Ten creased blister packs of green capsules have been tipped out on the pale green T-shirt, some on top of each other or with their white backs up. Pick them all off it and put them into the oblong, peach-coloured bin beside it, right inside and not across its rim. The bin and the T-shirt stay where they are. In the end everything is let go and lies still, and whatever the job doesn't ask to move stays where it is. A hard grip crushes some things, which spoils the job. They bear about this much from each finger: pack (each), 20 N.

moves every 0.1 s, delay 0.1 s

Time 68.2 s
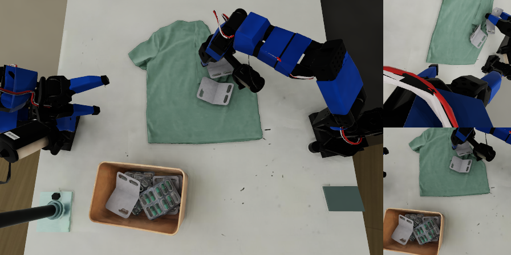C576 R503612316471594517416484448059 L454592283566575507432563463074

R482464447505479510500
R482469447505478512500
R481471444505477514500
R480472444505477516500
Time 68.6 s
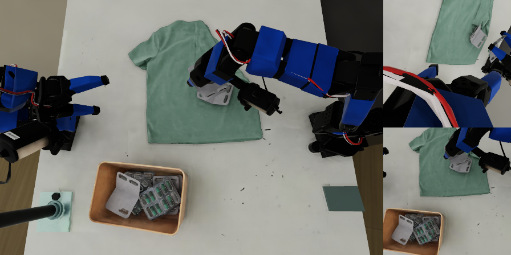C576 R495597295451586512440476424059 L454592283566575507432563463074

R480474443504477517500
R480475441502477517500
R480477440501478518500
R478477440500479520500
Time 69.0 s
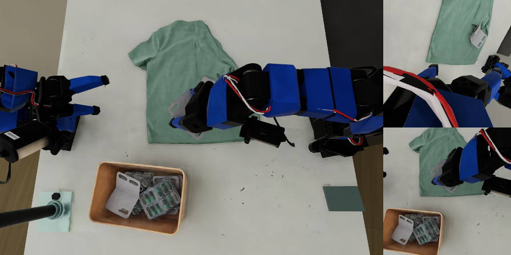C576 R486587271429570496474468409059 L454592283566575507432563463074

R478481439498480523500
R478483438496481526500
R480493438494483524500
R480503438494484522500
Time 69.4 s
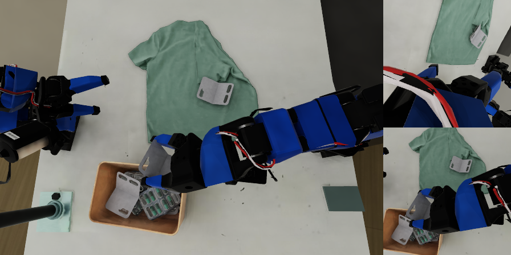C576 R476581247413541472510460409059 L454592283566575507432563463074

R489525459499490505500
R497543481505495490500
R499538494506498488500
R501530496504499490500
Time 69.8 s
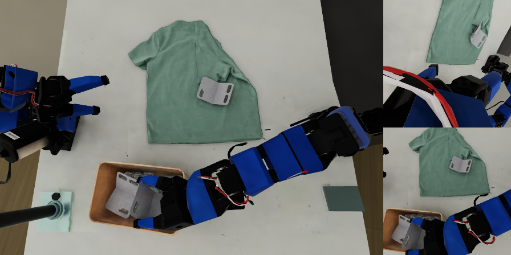C576 R473593237416543466517461409059 L454592283566575507432563463074

R501511495502499496514
R501501494501498499509
R502498494500498500506
R502500495
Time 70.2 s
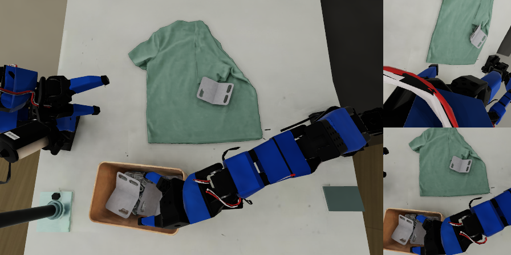C576 R473597236419549467515462409068 L454592283566575507432563463074

R502501496
R502501496
R501501496
R501501496
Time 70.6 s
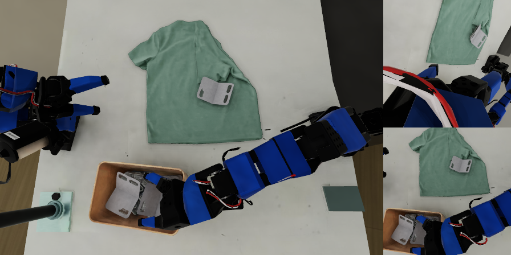C576 R473597236420549466516463409068 L454592283566575507432563463074

R501501498
hold
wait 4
R502487504500500503500 L512500506506503501500
R504474510499501506500 L524501512512507503500
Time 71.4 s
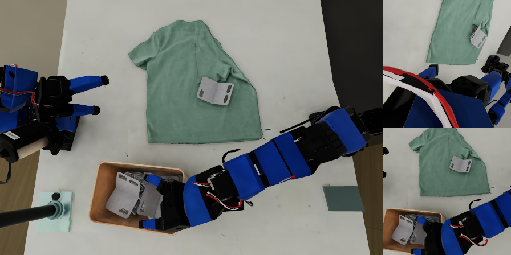C576 R473598236420550466516463409068 L455592284567574507432564465074

R520469523511498504500 L532509518524518508500
R535475536524494499500 L538512520533529510500
R543486544531491499500 L536513520534534512500
R546499545534489501500 L535508519533535510500
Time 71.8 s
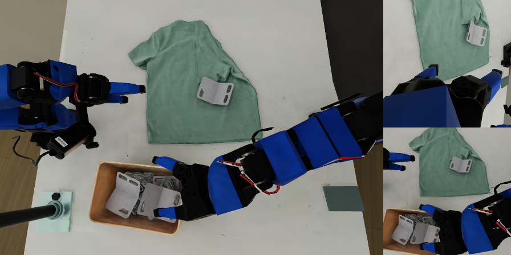C576 R486584246420553471529491405068 L469599290558581514419554523074

R548507545536487500500 L535506518532536509500
R549508547538486499500 L534506517531537509500
R549510546537487497500 L535507518530538509500
R548511545535489496500 L536508519529539509500
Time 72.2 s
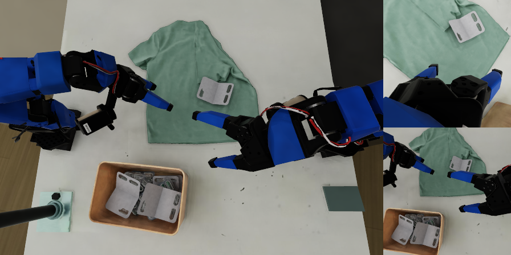C576 R504585262424563484546535419068 L479604295553583516440524576074

R549512545530494493500 L539510520528539509500
R549512545527500492500 L541512520527539509500
R545510541518509493500 L537513519522531507500
R542509538511518494500 L534514518518526505500
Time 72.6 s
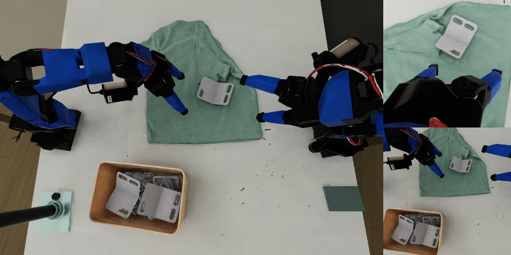C576 R526590283432572511555561443068 L493610301552584517487489598074

R532506529505520496500 L524509514512516503500
R523504521501519499500 L514504509507509501500
R512502511500511500500 L507498505503502498500
R504501504500504499500 L503495503
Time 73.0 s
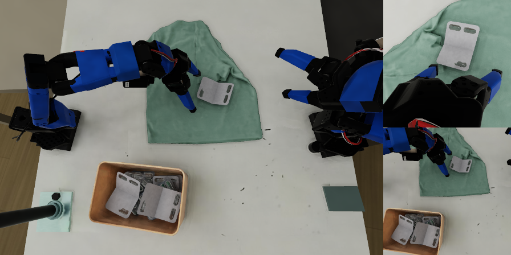C576 R536591292439573530542562434068 L498614304550585517502479598074

R501501501 L503494503
R501501501 L503494503
R501501501 L502496503
L503495503
L502497502
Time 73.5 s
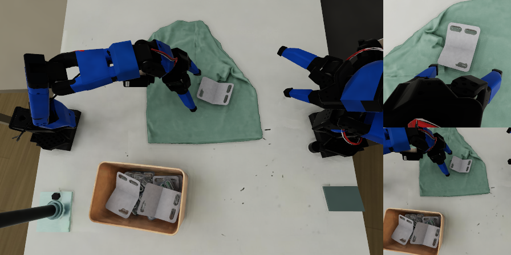C576 R536591292439573530542562434068 L498613304551584517501479598074

L501498501
hold
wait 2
L505506502
L511512504
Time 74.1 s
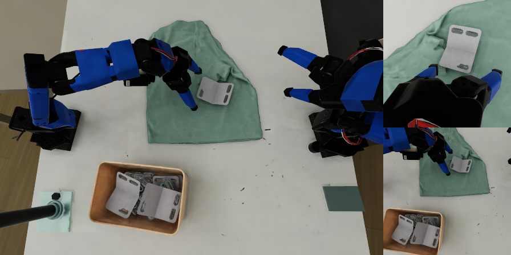C576 R536591292439573530542562434068 L500613305553583518501478598074

L511516504
L510516504
L507513503
L505509502
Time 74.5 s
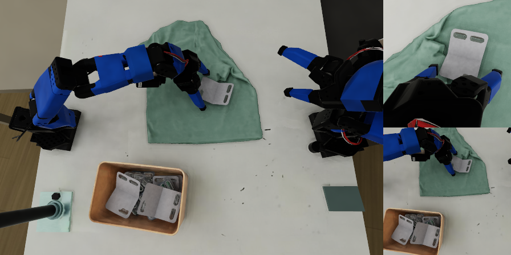C576 R536591292439573530542562434068 L504618306553583518501478598074

L502504497499501500493
L501501492499502500493
L500502492499501501487
L498504494499501502487
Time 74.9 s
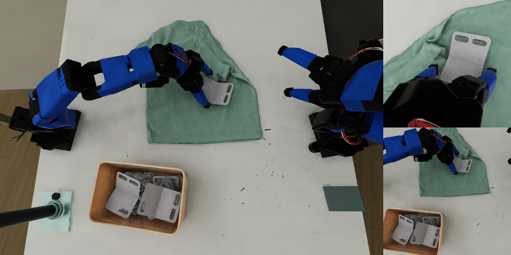C576 R536591292439573530542562434068 L505618307554582518501478597065

L498506495499501503487
L498505495499501502488
L499504495499501502492
L498506494499501503500
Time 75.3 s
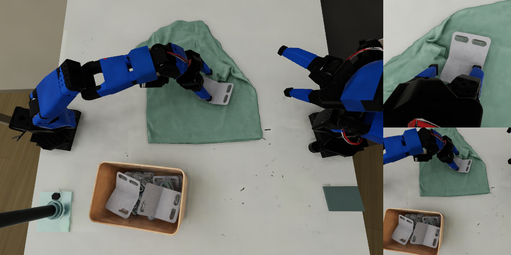C576 R536591292439573530542562434068 L505618306554582518501478598049

L498504496
L499502497
L499503499
L499502499
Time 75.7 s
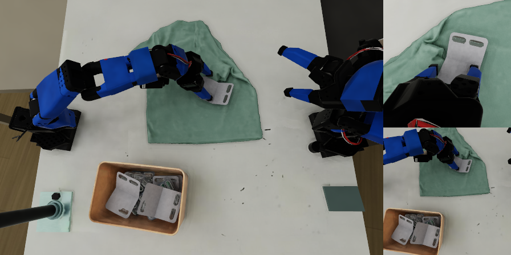C576 R536591292439573530542562434068 L505618306554582518502478598048

hold
hold
L500501499500500500494
L500502499500500501494
L499502500500500501494
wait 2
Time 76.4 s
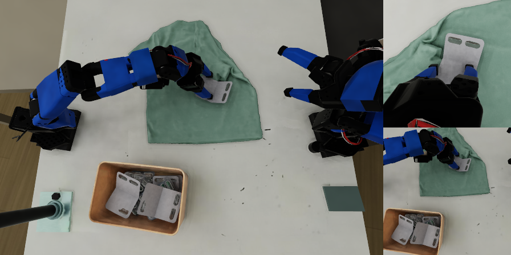C576 R536591292439573530542562434068 L505619305554583517502478598041

hold
hold
L500500500500500500534
L500500501500500500534
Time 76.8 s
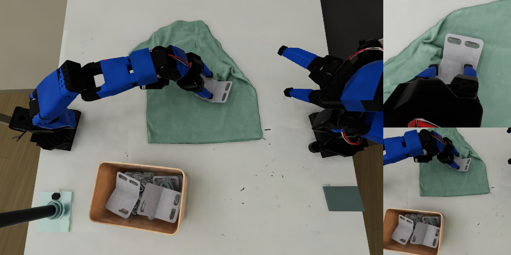C576 R536591292439573530542562434068 L505619305554583517502478598046

L495493501500499500524
L490484502500499500506
L487478501
L486477501501498499500
